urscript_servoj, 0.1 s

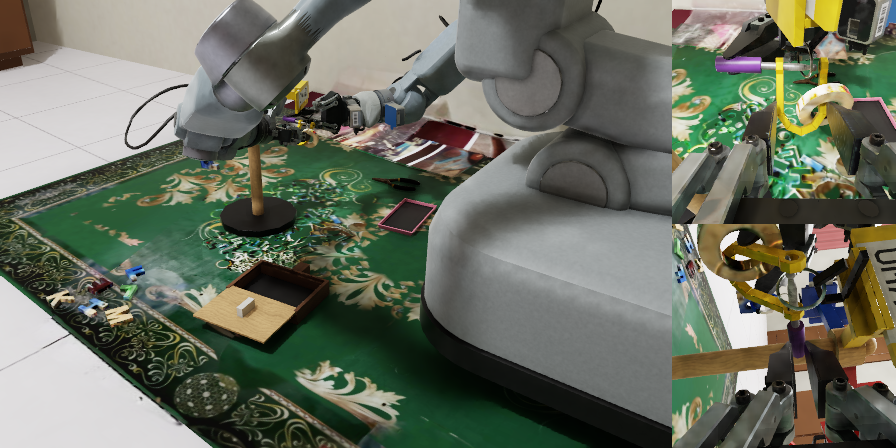R joints -30 54 -53 58 -55 23 53, 478 -12 241, 43 90 5, 2 -7 100, 10. L joints 31 -48 35 -70 -36 -16 50, 431 18 222, 7 -92 -38, -100 -7 1, 35. Camera -365 993 696, 51 -71 -48, -81 -58 -1
servoj([-0.5280, 0.9492, -0.9163, 1.0188, -0.9542, 0.4007, 0.9218]) # right
rq_move(229) # right
servoj([0.5331, -0.8364, 0.6161, -1.2229, -0.6271, -0.2865, 0.8681]) # left
rq_move(168) # left

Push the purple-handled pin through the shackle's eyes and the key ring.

servoj([-0.5235, 0.9362, -0.9181, 1.0378, -0.9386, 0.4228, 0.8913]) # right
rq_move(255) # right
rq_move(255) # left
